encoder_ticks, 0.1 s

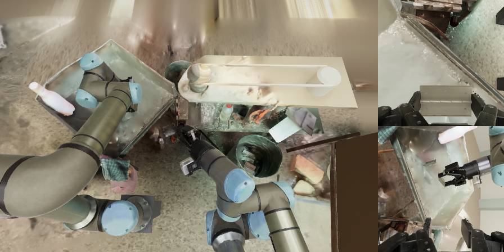R joints 99 -132 149 -161 -65 83, 300 38 785, 65 54 -53, 51 20 83, 46. L joints 88 -78 109 -118 -105 -96, 510 302 598, -8 -25 -96, -99 -6 10, 74. Camera 77 0 1461, 35 2 -94, 2 -100 -1
3175,543,3747,216,1311,2990,46,3044,1164,3285,709,855,960,74

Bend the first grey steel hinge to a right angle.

3175,543,3747,216,1311,2990,45,3066,1134,3278,774,829,1108,33
